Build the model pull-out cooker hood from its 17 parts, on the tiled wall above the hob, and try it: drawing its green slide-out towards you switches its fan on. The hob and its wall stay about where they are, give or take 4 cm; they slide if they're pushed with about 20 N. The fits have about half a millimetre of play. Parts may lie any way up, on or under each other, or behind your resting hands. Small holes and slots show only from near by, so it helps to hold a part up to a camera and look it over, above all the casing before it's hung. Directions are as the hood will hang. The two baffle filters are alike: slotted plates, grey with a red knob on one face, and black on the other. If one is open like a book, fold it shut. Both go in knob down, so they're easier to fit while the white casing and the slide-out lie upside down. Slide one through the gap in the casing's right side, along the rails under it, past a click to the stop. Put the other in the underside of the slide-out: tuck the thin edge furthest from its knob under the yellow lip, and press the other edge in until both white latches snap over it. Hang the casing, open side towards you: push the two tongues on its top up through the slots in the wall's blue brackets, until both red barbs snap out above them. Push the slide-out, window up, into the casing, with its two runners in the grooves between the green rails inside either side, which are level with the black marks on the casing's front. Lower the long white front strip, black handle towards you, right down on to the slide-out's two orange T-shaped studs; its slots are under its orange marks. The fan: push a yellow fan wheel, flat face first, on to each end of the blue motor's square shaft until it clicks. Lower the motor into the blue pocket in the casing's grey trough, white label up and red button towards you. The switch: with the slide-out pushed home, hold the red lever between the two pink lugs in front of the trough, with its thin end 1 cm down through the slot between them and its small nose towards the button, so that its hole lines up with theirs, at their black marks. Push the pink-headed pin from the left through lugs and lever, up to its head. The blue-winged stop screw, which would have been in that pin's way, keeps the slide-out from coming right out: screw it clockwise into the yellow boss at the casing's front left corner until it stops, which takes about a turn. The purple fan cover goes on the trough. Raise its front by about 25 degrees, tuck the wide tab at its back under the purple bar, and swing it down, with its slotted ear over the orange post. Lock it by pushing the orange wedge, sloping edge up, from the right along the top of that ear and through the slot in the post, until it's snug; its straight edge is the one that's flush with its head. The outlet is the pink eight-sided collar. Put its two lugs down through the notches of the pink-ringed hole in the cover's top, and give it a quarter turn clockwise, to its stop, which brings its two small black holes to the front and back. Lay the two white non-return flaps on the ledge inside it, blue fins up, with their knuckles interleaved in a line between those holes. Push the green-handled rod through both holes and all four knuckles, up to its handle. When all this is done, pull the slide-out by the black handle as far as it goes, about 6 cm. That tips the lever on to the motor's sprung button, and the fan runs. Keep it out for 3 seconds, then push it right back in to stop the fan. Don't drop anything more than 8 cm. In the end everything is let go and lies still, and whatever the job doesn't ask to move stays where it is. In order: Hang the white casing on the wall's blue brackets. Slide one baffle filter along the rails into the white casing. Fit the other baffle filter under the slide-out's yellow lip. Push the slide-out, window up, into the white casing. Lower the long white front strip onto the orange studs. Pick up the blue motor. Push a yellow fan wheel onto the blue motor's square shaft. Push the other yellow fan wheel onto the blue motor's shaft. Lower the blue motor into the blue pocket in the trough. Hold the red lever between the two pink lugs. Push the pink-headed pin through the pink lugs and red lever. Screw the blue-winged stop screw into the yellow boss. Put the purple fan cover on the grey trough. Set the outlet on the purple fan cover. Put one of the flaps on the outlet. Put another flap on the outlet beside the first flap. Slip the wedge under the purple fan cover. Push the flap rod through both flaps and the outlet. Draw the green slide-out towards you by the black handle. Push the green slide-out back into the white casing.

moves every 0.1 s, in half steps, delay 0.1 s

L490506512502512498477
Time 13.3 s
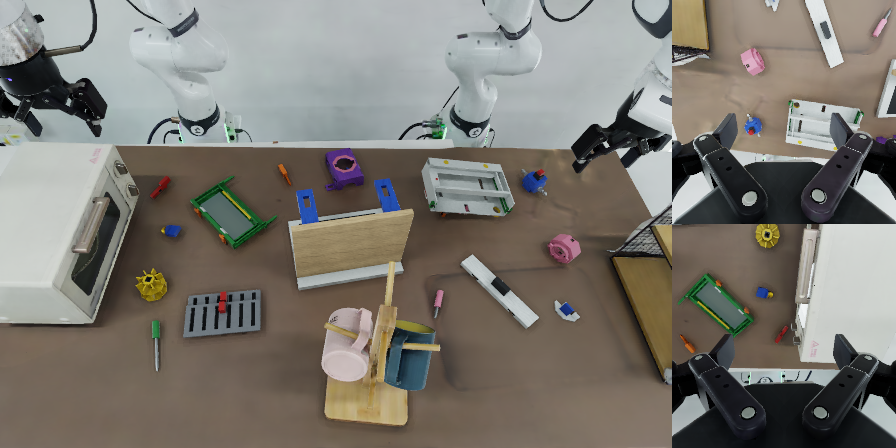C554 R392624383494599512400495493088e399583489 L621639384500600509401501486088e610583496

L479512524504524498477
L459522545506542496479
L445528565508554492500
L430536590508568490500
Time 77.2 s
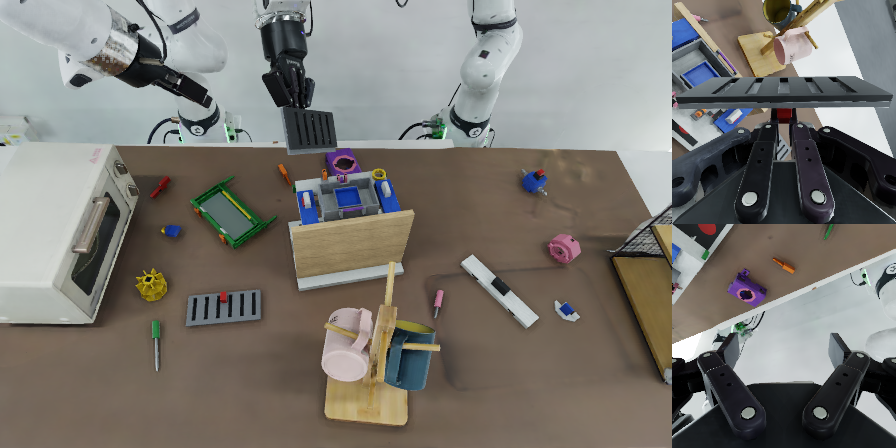C554 R435627412533584544414508550081e401582498 L485629391518565426451441436012e567593514

R410548482437434523500 L401582472459522435490
R412548490439434523500 L399576472459524437490
R420546494444440521500 L397568476461526439490
R428544496450446519500 L392564480461528441490
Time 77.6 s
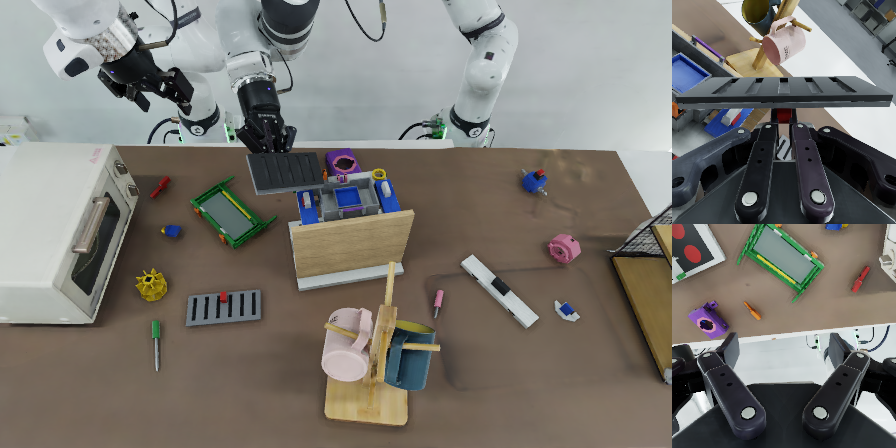C554 R423633409513596524402509515081e403581509 L475652387529547416427454449012e548609518

R440536499458454517500 L392564484463528441490
R448530497464460515500 L390566487463530443490
R464522495474474511500 L388576493465530445490
R474514493484484508500 L378588499469534449490
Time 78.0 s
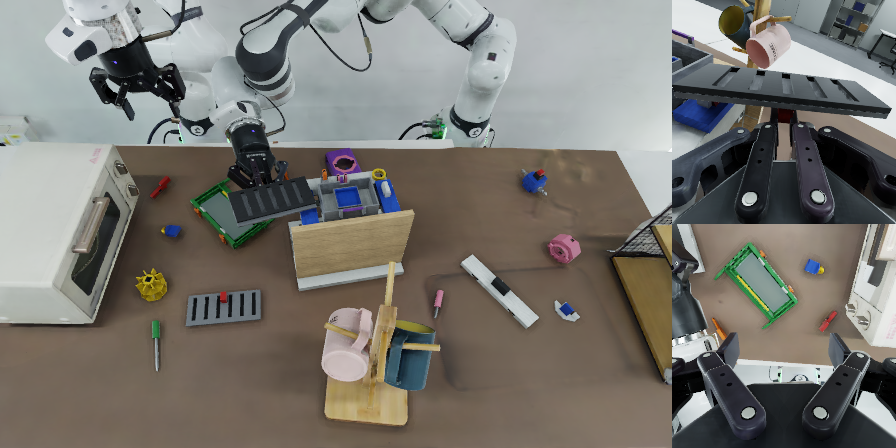C554 R416637409503600506400504492081e404582523 L469670383533525409411476461013e536628519

R482510492490492506500 L396594506473532455490
R484506488494494506500 L416584510473530459490
R484506486494496504500 L448552519479524472490
R486504484496496504500 L475518527480520482490
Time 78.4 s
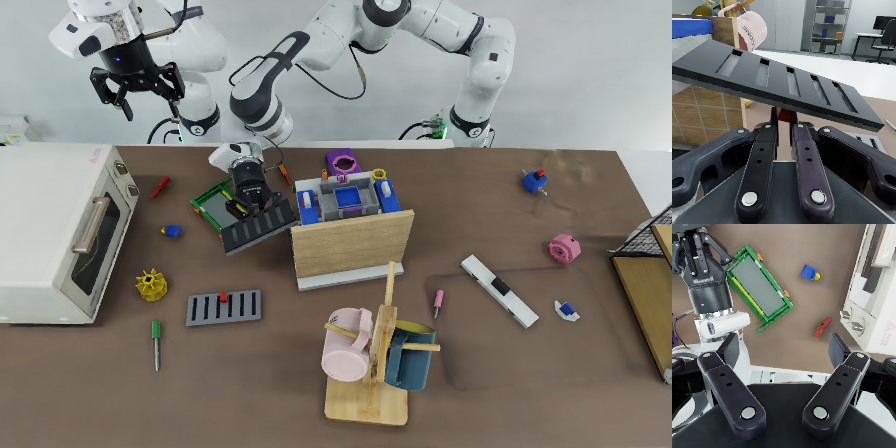C554 R415638410502600502401502488081e404583527 L464693380527509404404497472012e529646519

R488504488 L493476536484518494490
R494502492 L507450542488516502490
R498500494 L493436546490514506490
L479436546492512508490
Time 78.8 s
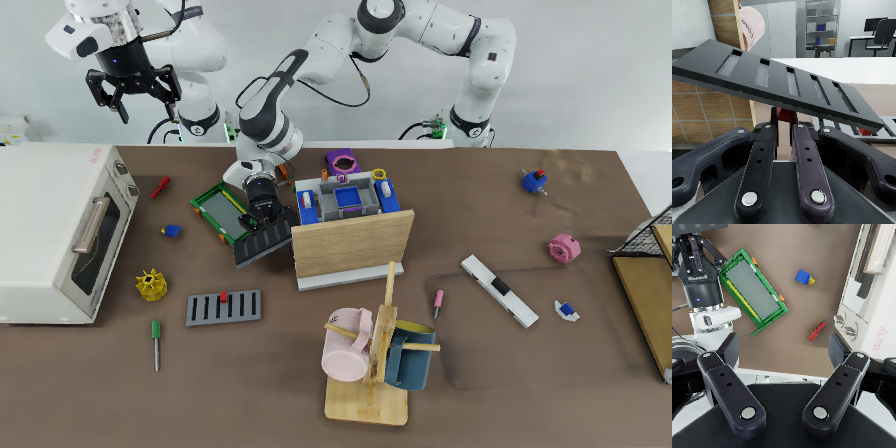C554 R413638408500600500401500486081e403583527 L469700380524504403403505477012e528652522

L475438541490508510490
L473440537490506510490
L471440533492506510490
L471440533492506510490
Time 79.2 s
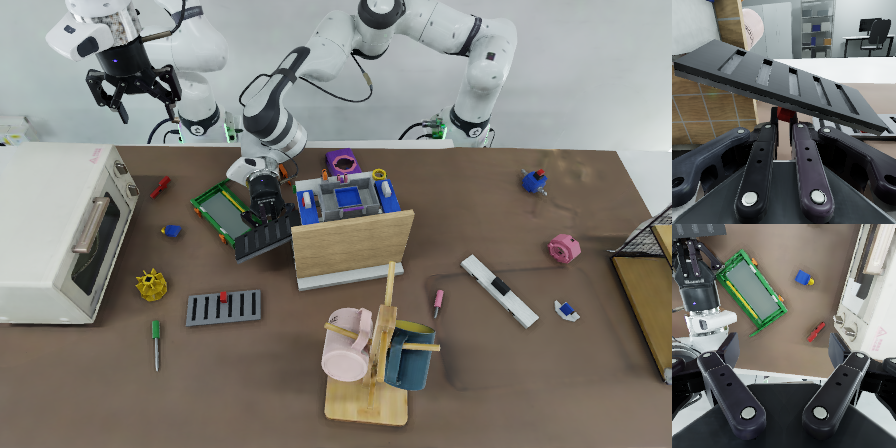C554 R413638408500600500401500486081e403583527 L469699381522503402402504478012e529651526

L473450533494506508490
L477470527498504506490
L488490518
L494502504
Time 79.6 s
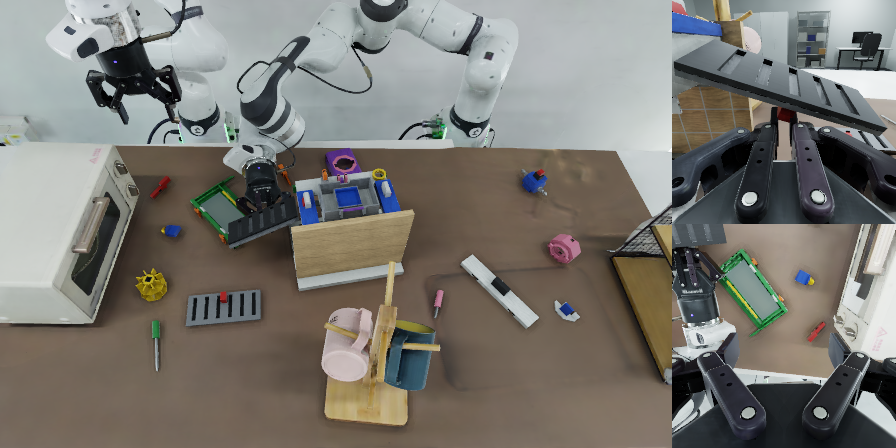C554 R413639408500600500401500486081e403583527 L466692385519500402402500481012e530649529

L500508494
L500512492
L498510494
L494506494
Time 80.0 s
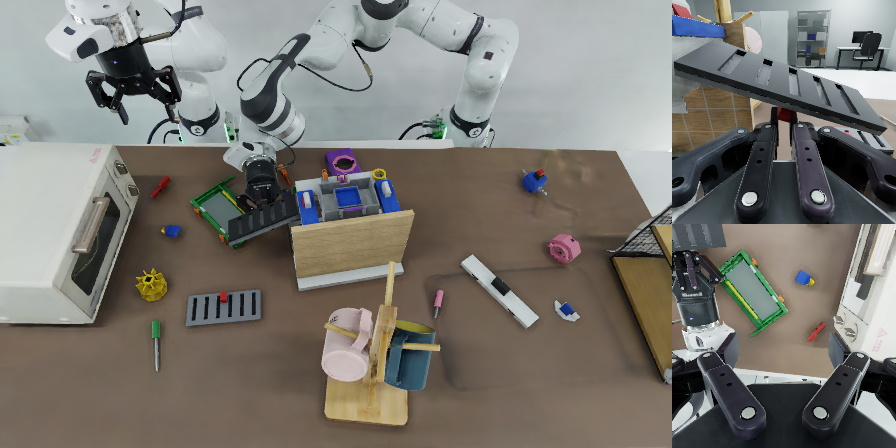C554 R414639408500600500401500486081e403583527 L466692386520501402402500480012e530648530

L494502494
L492500494
L492500496
L490500498
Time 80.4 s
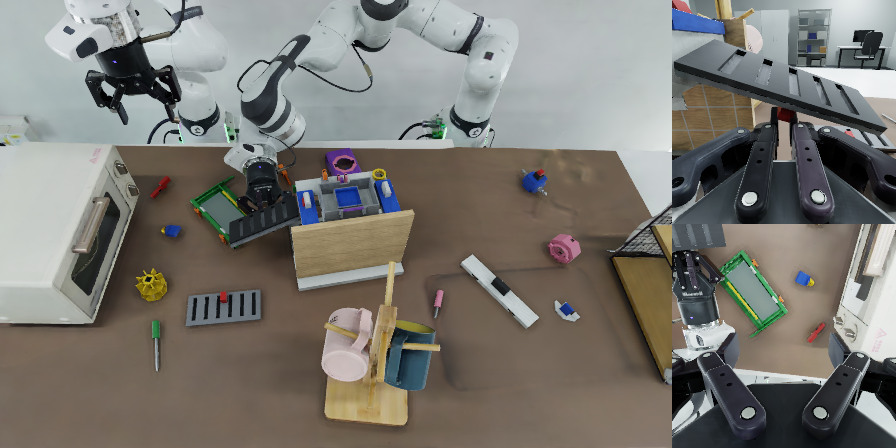C554 R414638408500600500401500486081e403583526 L467692385520501402402500480012e530648529

L492500498
L494500500
hold
hold
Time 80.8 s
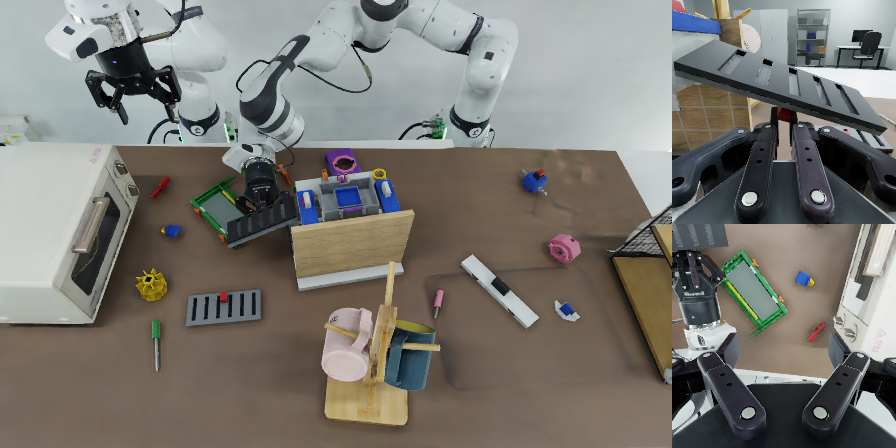C554 R414638408500600500401500486081e403583526 L465692385519501402402500481012e530648528

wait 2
L500500500510500500490
L500500500520500502490
L500500500530502505490
L500500502540502507490
L504502502548500509490
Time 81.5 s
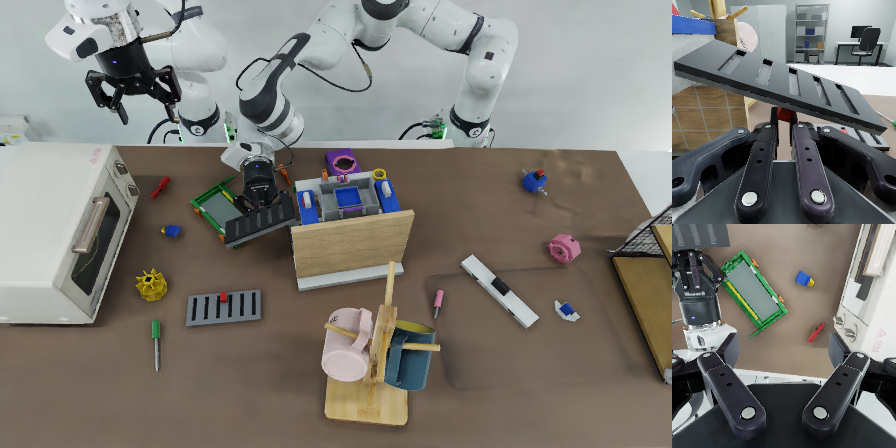C554 R414638408500600500401500486081e403583526 L464692385518505402402500482012e530646527

L510506506552500511490
L512510510542500509490
L512514512530500507490
L512520516520500504490
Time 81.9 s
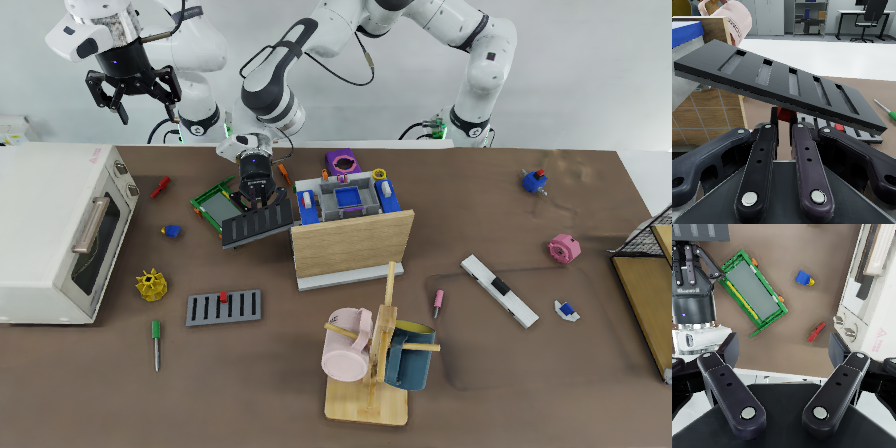C554 R414638408500600501401500486081e403583526 L464689383517522404402500482012e532635523

L510524518514500502490
L508524516512500502490
L508520514512500502490
L508512512508500500490
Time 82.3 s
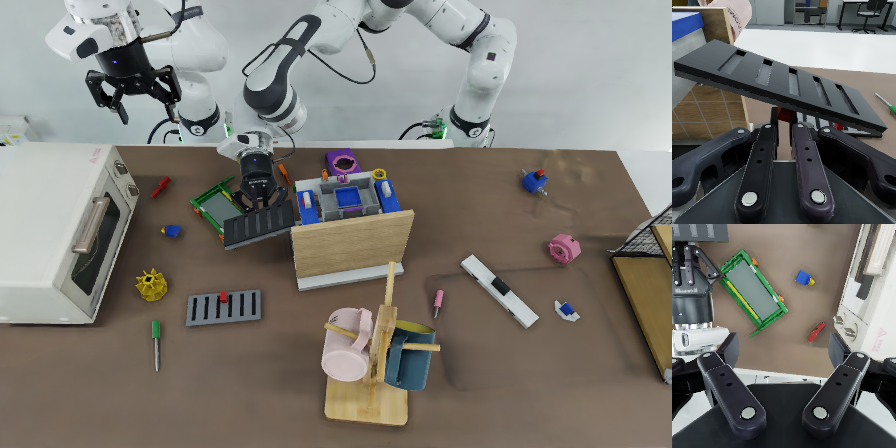C554 R414638408500600501401500486081e403583526 L464691384517525405402499482012e533633522

L506502510
L504498508
L502494506
L502492502
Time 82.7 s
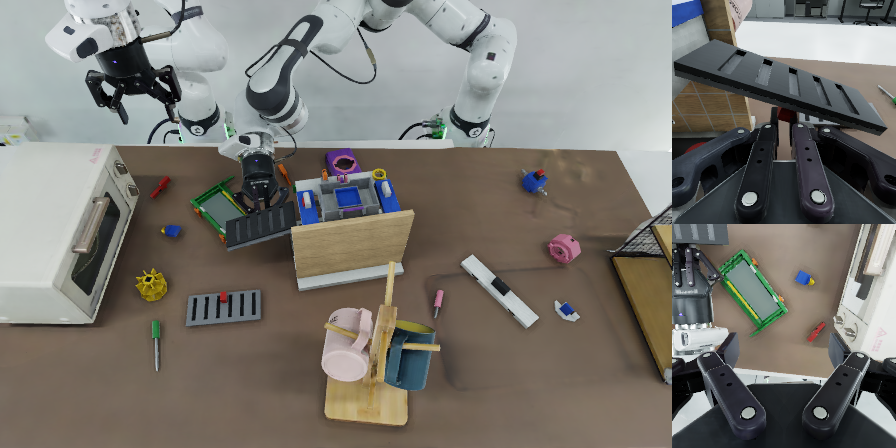C554 R414638408500600501401500486081e403583526 L465693385517528406402500482012e533632523

L502494500
hold
hold
hold
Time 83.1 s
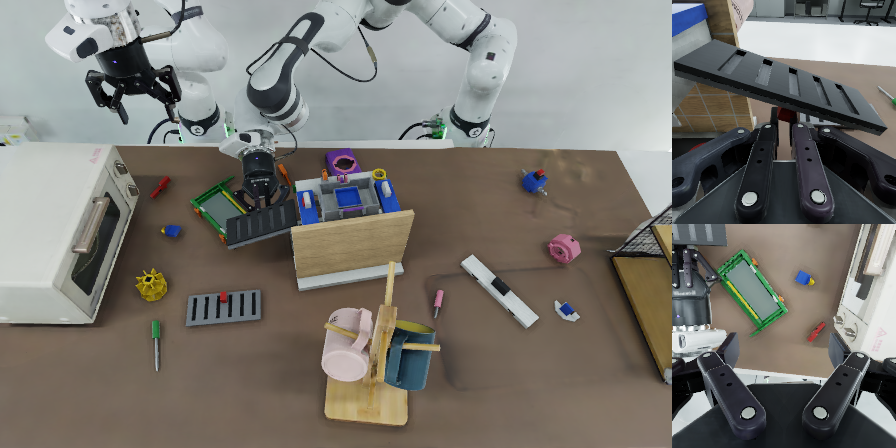C554 R414638408500600501401500486081e403583526 L465692386517528406402500482012e534632523

hold
L498496498
L498492498
L500488498
L500486500
L502488502
L504494502
L506498504
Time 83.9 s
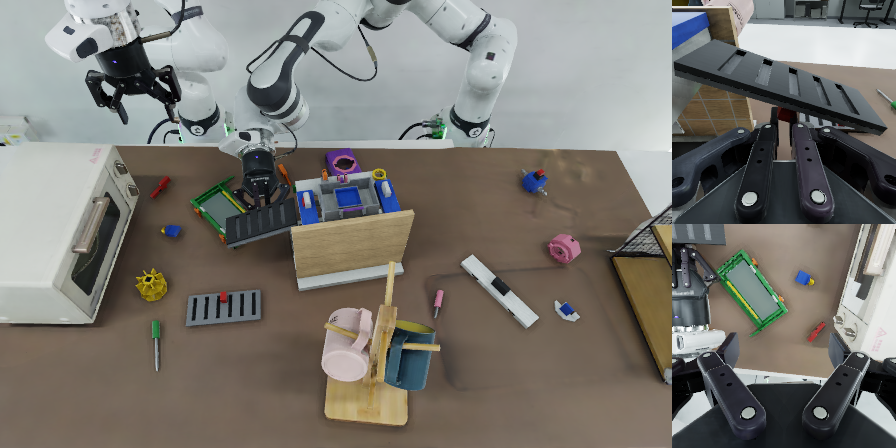C554 R413638408500600501401500486081e403583526 L465690385517528405402500482012e534631524

L508500502
L508498504504498502490
L508498504506498502490
L506498504508500502490
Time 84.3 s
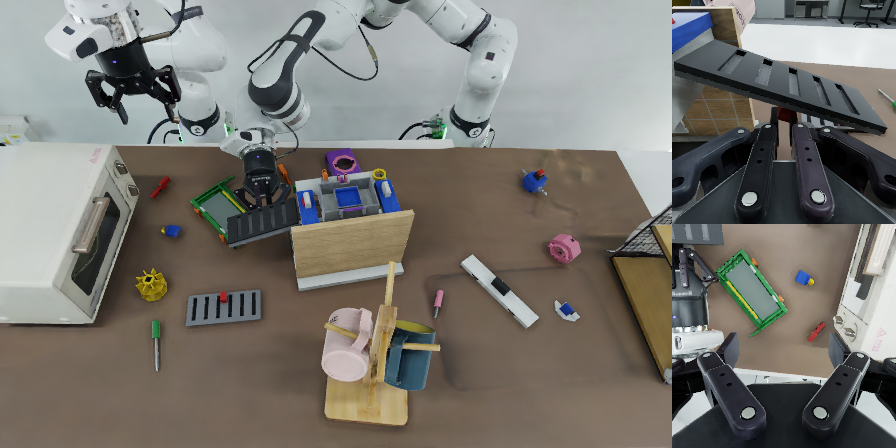C554 R413638408500600501401500486081e403583526 L466690386517528406402500482012e534631524

L506498502508500502490
L506500502
L504502502500500500490
L504504502496500500490
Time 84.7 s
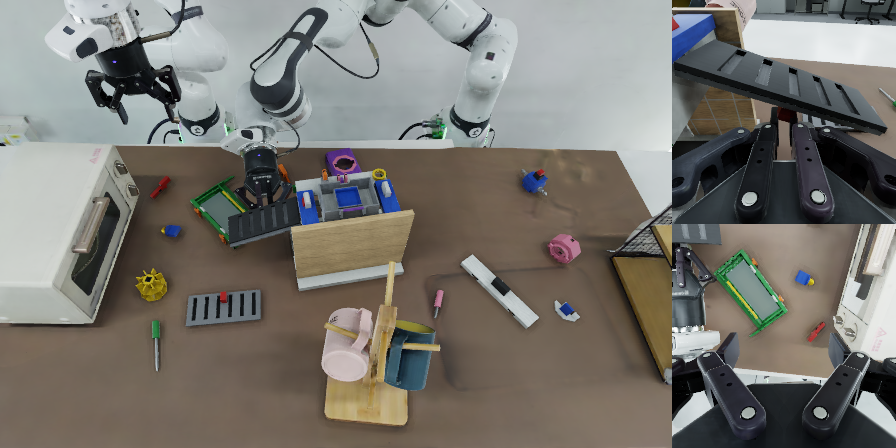C554 R413638408500600501401500486081e403583526 L467690386517531406402500482012e535629524

L502504502492500498490
L502502500490500498490
L502500498486500498490
L504500496488498498490
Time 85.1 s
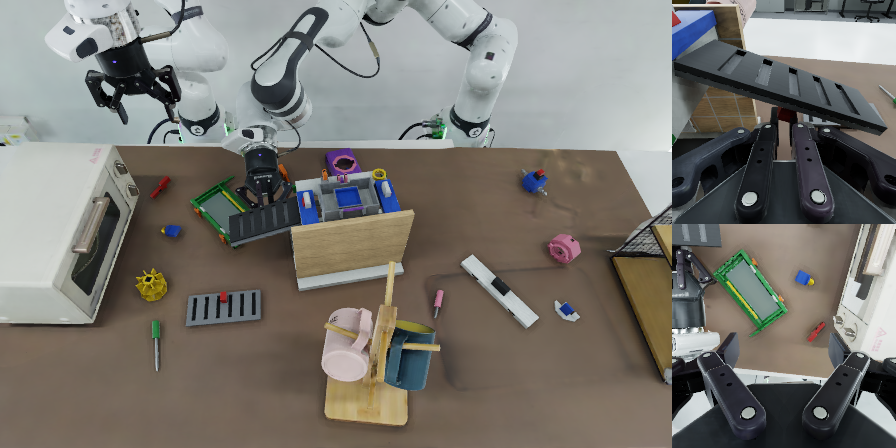C554 R413638408500600501401500486081e403583526 L467690387517531406402500483012e535629525

L504498494490498500490
L508498494492498500490
L510498492496498500490
L512498492
L516500494
L520500494
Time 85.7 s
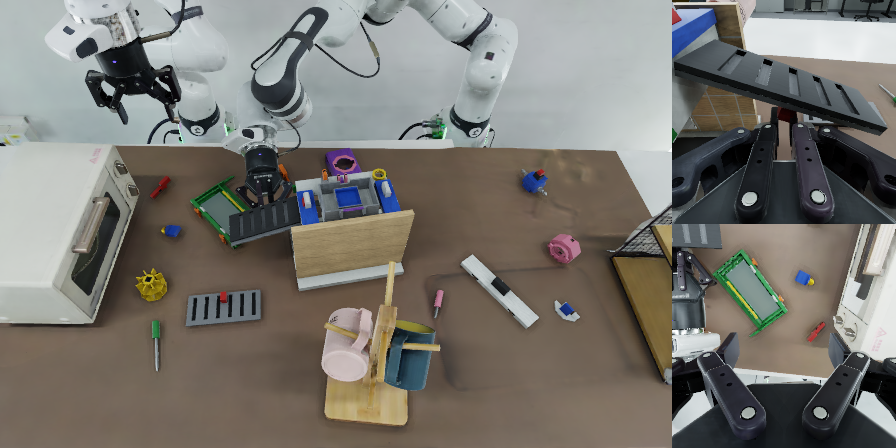C554 R413638408500600501401500486081e403583526 L467691387516531406401500483012e535629525

L522500495494498500490
L524500495494496500490
L524500495494496500490
L524500493494496500490
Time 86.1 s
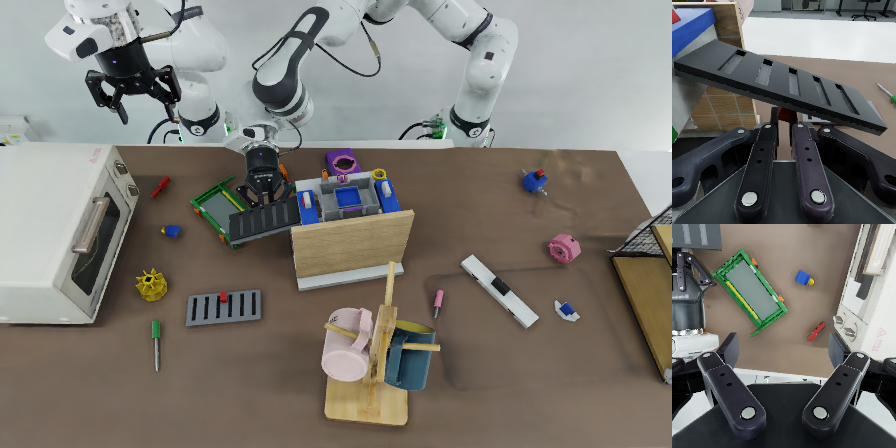C554 R413638408500600501401500486081e403583526 L467691387515531406401500484012e535629526

L524500493494494500490
L524500493494494500490
L524500493494494500490
L524500493494494500490
L524500493494494500490
L524500493494494500490
L524500493494494500490
L524500493494494500490
L524500493494494500490
L524500493494494500490
L518500490494494500490
L514498490494494500490
L508498488494494500490
L504498488494494500490
L498498486494494500490
L494498486494494500490
L488498484494494500490
L484498484494494500490
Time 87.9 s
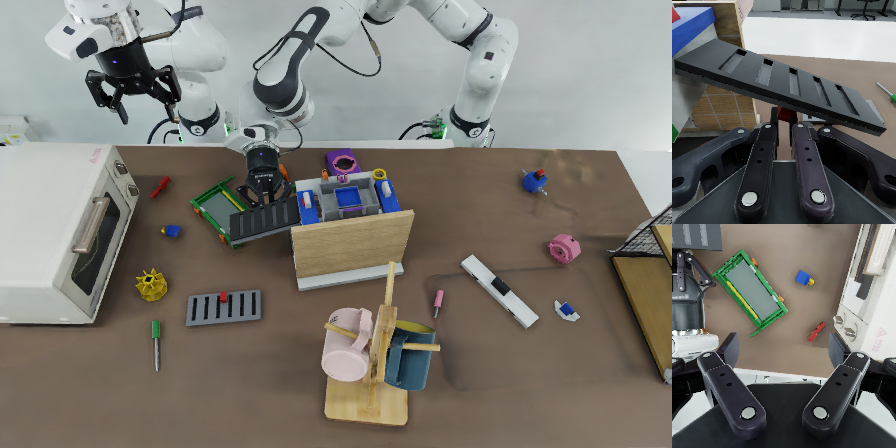C554 R413638408500600501401500486081e403583526 L467691388515531406401500484012e535629526

L484502484494494500490
L484508486494496500490
L484514486
L484516488
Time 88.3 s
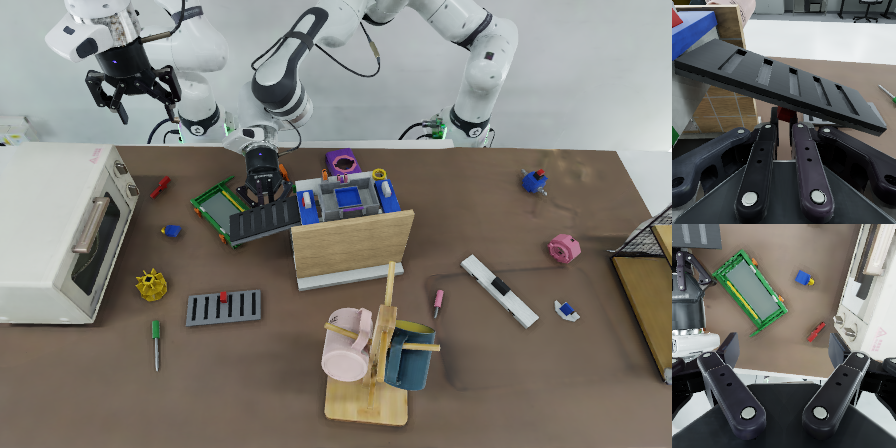C554 R414638408500600501401500486081e403583526 L467690387516530406401501483012e535630526

L484514488
L484512488
L484510488
L482508488
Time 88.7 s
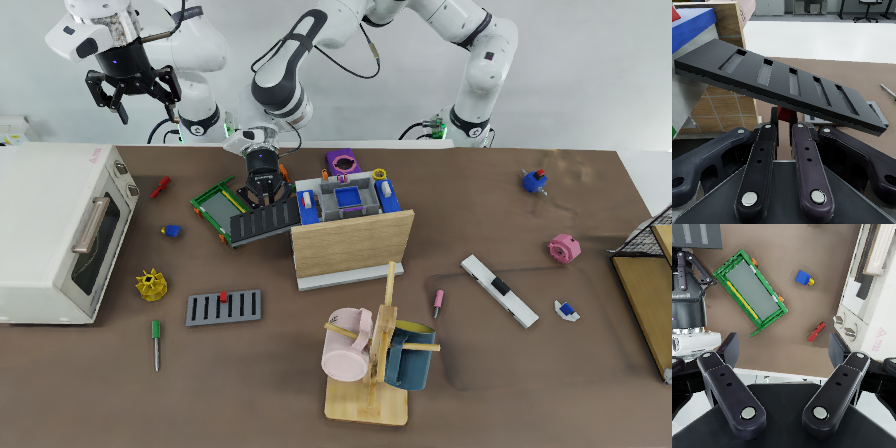C554 R414638408500600501401500486081e403583526 L467691387517529406401501483012e535631525

L482508490
L484504494
L488500498
L492496500
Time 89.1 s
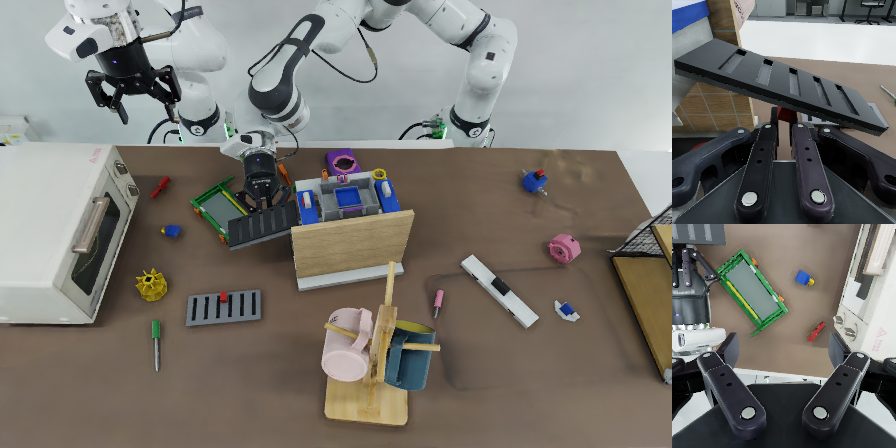C554 R414638408500600501401500486081e403583526 L466693385517528406402500482012e534633524

L498494502
L500494502
L504496502
L504498502
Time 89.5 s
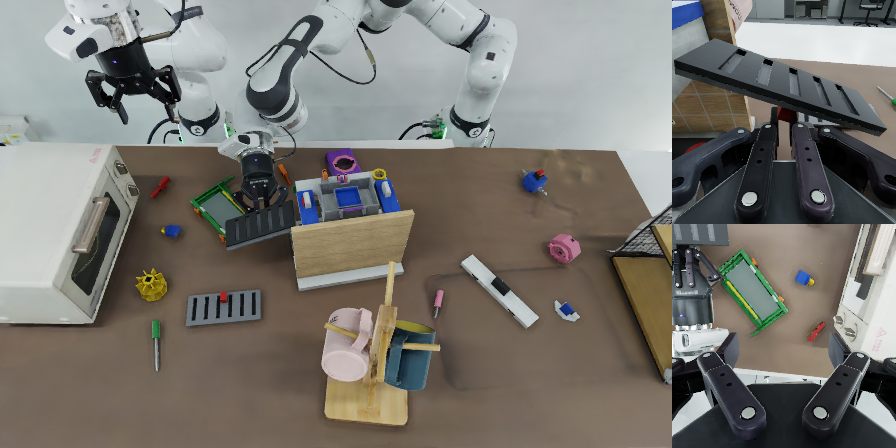C554 R413638408500600501401500486081e403583526 L465693385517527405402500482012e533634524

L504498502
L504498502
L504498502
L504498502
L504498502
L504500502
L504500502
L504500504
L504500504504500502490
L504502504506500502490
L504500504
L502500504
L500502504
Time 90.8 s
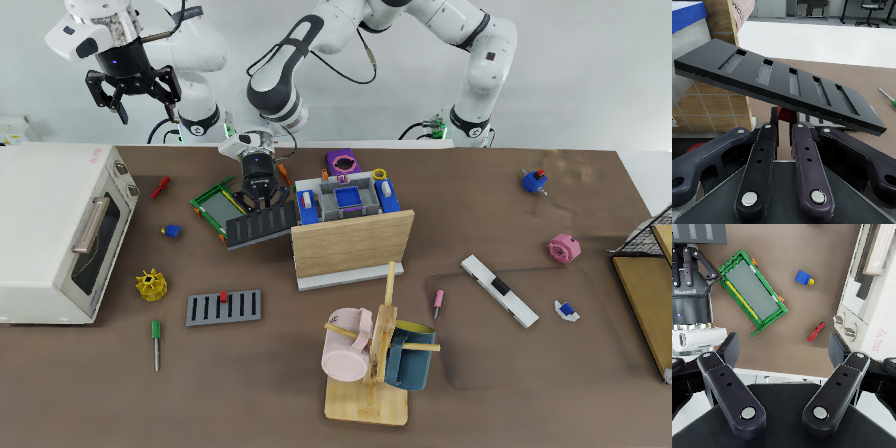C554 R413638408500600501401500486081e403583526 L465692385518528406402499481012e533633524

L498504506
L496506504
L496506504
L498504500
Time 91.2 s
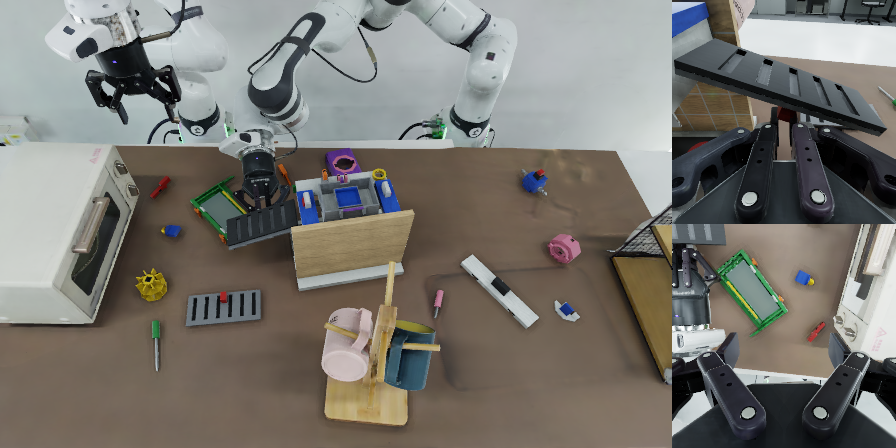C554 R413638408500600501401500486081e403583526 L465692386517530406402499482012e534632524

hold
hold
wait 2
R504510494506514496507
R508518486514526492507
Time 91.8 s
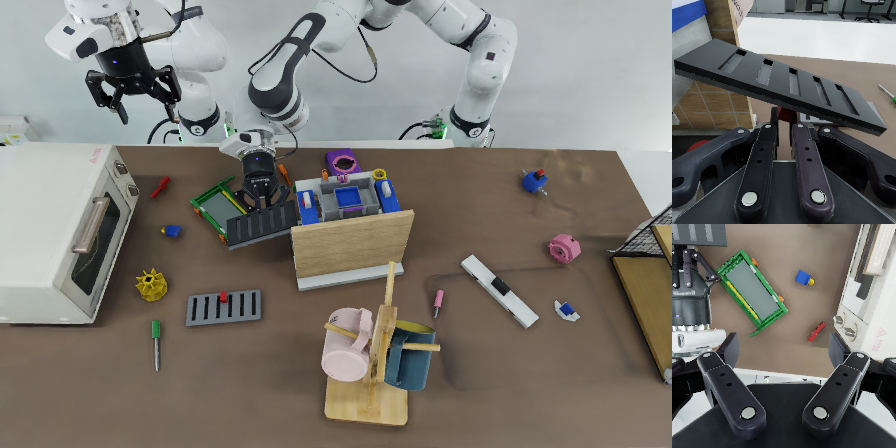C554 R413638408500600501401500487081e403583526 L465693386517530406402499482012e534632524

R517536470524542485507
R525550453532554479500
R532564435541564475500
R536570423545568473500
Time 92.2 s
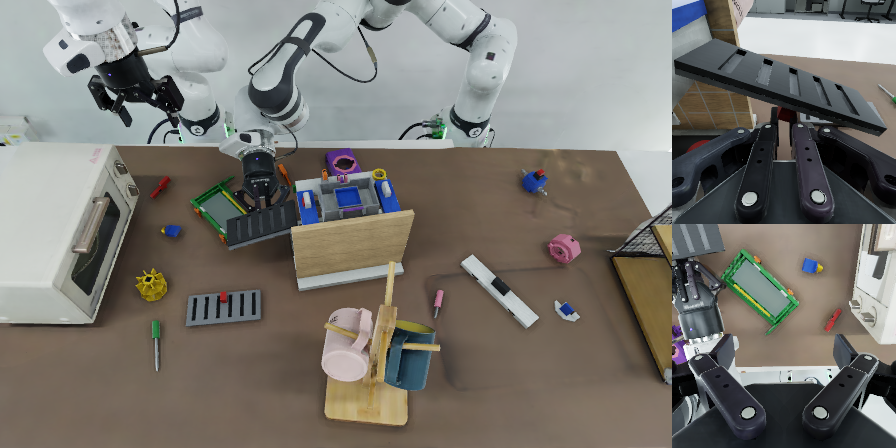C554 R415643407507599509401507509088e403582520 L465693386517530406402499482012e534632524

R540574419547572471500
R542574419549572471500
R542574423547574471500
R544574427547574473500
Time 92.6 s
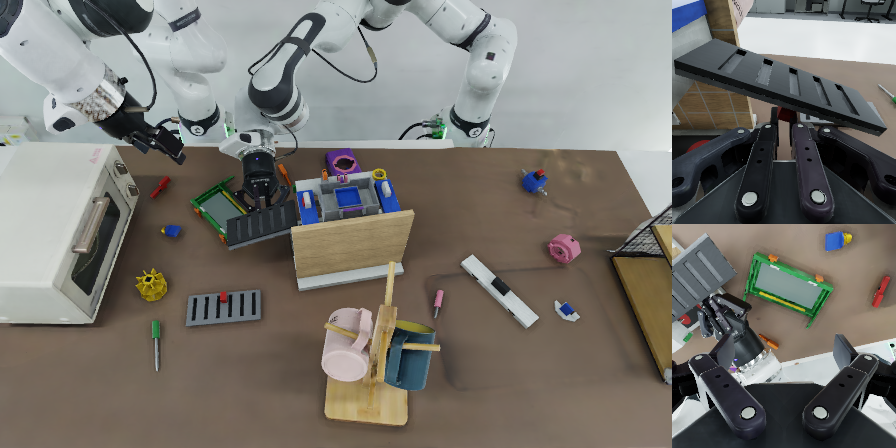C554 R420654398528593524413513548088e401581501 L465693386517530406402499482012e534632524

R546576431547574473500
R548578431545574473500
R552584431543574475500
R554588431541574477500
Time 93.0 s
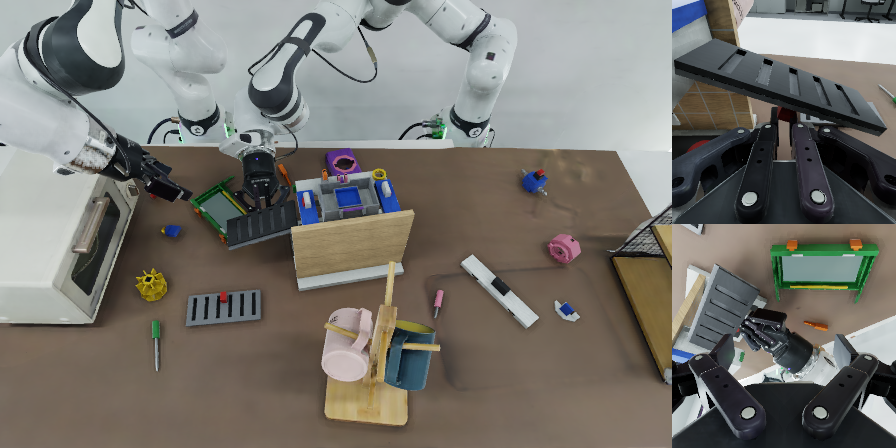C554 R427664389551581530440508580088e398584486 L465693386517530406402499482012e534632524

R557590441538566479500
R559592453534560481500
R559586469528550485500
R558580479522540489500
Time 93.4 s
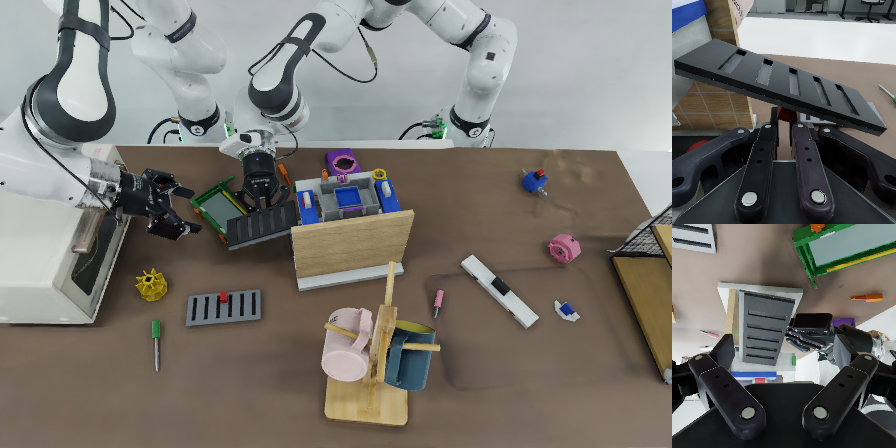C554 R435676381569569524470496595088e395587477 L465693386517530406402499482012e534632523

R556570493514526494500
R556560499508516498500
R544544501504510502500
R530530499502506502500
